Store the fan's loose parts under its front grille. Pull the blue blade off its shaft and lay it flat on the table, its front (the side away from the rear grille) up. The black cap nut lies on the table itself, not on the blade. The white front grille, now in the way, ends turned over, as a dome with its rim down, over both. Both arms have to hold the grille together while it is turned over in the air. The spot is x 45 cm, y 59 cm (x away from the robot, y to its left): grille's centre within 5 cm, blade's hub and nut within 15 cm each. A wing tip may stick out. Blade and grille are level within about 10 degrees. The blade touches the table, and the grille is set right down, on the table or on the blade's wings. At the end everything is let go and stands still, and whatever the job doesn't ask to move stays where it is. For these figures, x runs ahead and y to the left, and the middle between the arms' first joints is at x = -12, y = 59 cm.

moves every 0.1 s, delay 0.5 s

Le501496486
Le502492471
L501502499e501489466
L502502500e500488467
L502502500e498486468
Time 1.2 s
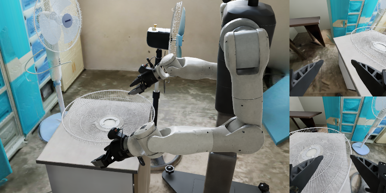C531 R482687575418556507507498600083e612650557 L457688451427557538547503588083e583651435

L501502500e496485469
Le494483470
Le493482471
L502502500e492481472
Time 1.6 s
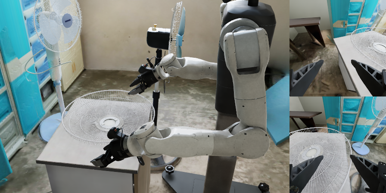C531 R482687575418556507507498600083e612650557 L456687451427557538547502588083e583647425

L502501500e490480474
Le488479475
Le486478477
Le485477478
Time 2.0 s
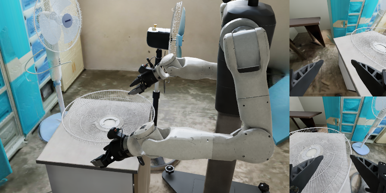C531 R482687575418556507507498600083e612650557 L456687451427557538547502588083e580641412

Le483476480
Le482475482
Le481475485
Le480475487
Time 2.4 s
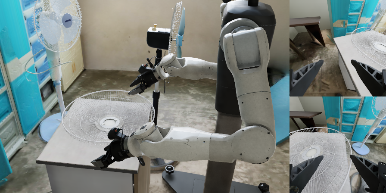C531 R482687575418556507507498600083e612650557 L457688451427557537547502588083e576632401

Le479474489
Le478474491
hold
hold
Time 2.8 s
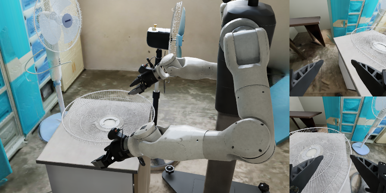C531 R482687575418556507507498600083e612650557 L457688451427557537547502588083e569621393

hold
hold
hold
R511498504497502503500 L503501504503499499492
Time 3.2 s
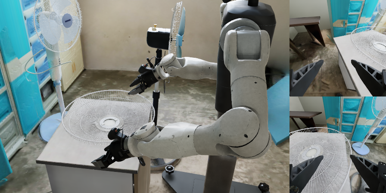C531 R482687575418556507507498600083e612650557 L457688451427557537547502588083e561612388

R522497507494504506500 L506502507505497498492
R540496514490507509500 L512503512509495496487
R551494517487508512500 L515503518512494495491
R560495523485510512500 L518504520513494494488
R563495524484510513500 L519503521514494494491
R564493526483511512500 L518503520514494494487
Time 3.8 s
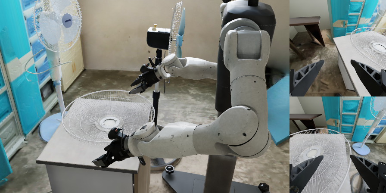C531 R485686576416554507509501600083e616649556 L458688452427557538546500589078e561611388

R563494527482511511500 L519504521515493494491
R561491529483510511500 L519503520515493494500
R561493531482510510500 L520503520514494493500
R560491534481510509500 L518502519514494493500
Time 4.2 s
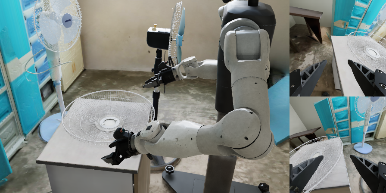C531 R505682582407537507517525595083e634642547 L464689458428556541537481591062e563613389

R558490535480510509500 L518501519514494493500
R555489538480511510500 L519501519514494492500
R552489540480511510500 L519500519514494492500
R544488542480511509500 L519500519513494492500
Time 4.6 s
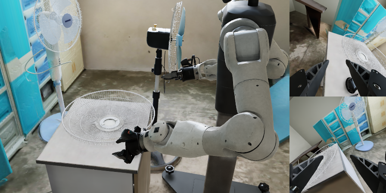C531 R529677593403521513522554581083e646632537 L472691466429553546525459588051e567616390

R538487544480512508500 L519500519513494491500
R530486549481512508500 L519499519514494491500
R525485554481512508500 L518498518514494492500
R518484558480512509500 L519500519513494492500
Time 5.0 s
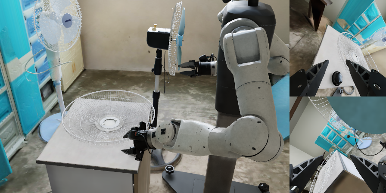C531 R552671607403510522521579557083e650626535 L480691474430552550511439579051e571619391

R514483561480513509500 L519501520513494491500
R508483563481511508500 L519504523513494491500
R505483563481510508500 L518507524513494491500
R503484558483508508500e501498542 L517509523512495491500
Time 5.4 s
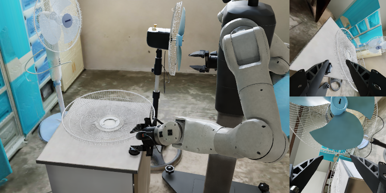C531 R567665626407506536517595526083e650627538 L488691481433551554495425566051e575622393

R501487552485506507500e502492543 L515509519511495492500
R500493542487504504500 L512507516509496494500
R500493535489503503500 L510507513507497495500
R500495525493502502500 L506505509505498496500
